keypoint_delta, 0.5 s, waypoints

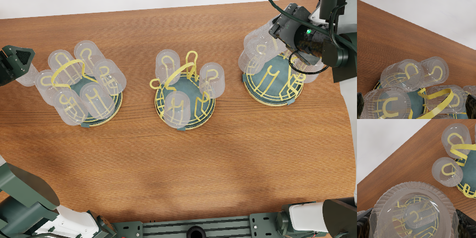R 217 539 389, -18 73 66, 79 51 -34, 68. L -402 627 381, 28 58 77, 86 -50 7, 93. Camera 903, -2 94 34, 100 2 0

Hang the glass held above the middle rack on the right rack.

R502518513590545480532480500 L439539510481550490448493495
